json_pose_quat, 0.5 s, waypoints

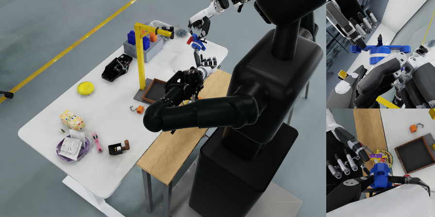R 374 -82 398, -12 48 -87, 98 -9 -19, 21, tips -15 123 191, -16 172 200, -26 128 150, -48 134 143, -69 139 137. L 337 -57 350, 86 -51 10, -20 -51 -84, 53, tips 58 119 193, 59 193 202, 60 135 146, 80 139 136, 101 145 128. Camera -145 775 1143, 40 -48 -78, -77 -64 0
{"right": {"position": [0.374, -0.082, 0.398], "rotation": [0.230, -0.730, -0.633, -0.116], "gripper": 0.021, "thumb": [-0.015, 0.123, 0.191], "index": [-0.016, 0.172, 0.200], "middle": [-0.026, 0.128, 0.150], "ring": [-0.048, 0.134, 0.143], "little": [-0.069, 0.139, 0.137]}, "left": {"position": [0.337, -0.057, 0.350], "rotation": [0.174, -0.480, 0.466, -0.722], "gripper": 0.053, "thumb": [0.058, 0.119, 0.193], "index": [0.059, 0.193, 0.202], "middle": [0.060, 0.135, 0.146], "ring": [0.080, 0.139, 0.136], "little": [0.101, 0.145, 0.128]}}

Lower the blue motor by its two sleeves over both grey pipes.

{"right": {"gripper": 0.000, "index": [-0.016, 0.171, 0.200]}, "left": {"position": [0.354, -0.065, 0.354], "rotation": [0.174, -0.480, 0.465, -0.723], "gripper": 0.059, "index": [0.059, 0.192, 0.202]}}
